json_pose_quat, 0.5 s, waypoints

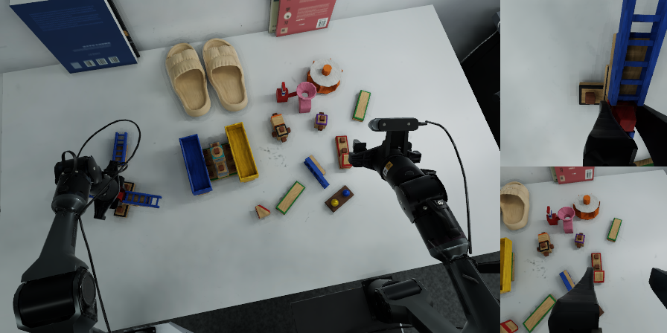R 331 -309 216, 67 -12 -74, -17 -99 1, 67. L 368 309 52, 0 -1 -100, 94 -34 0, 31. Camera 118 13 930, 29 -6 -96, -19 -98 0
{"right": {"position": [0.331, -0.309, 0.216], "rotation": [0.034, 0.929, -0.079, 0.361], "gripper": 0.067}, "left": {"position": [0.368, 0.309, 0.052], "rotation": [0.003, 0.820, 0.573, -0.004], "gripper": 0.031}}

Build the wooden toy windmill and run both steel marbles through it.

{"right": {"position": [0.330, -0.309, 0.216], "rotation": [0.035, 0.929, -0.079, 0.361], "gripper": 0.068}, "left": {"position": [0.366, 0.309, 0.044], "rotation": [-0.003, 0.823, 0.568, -0.007], "gripper": 0.018}}
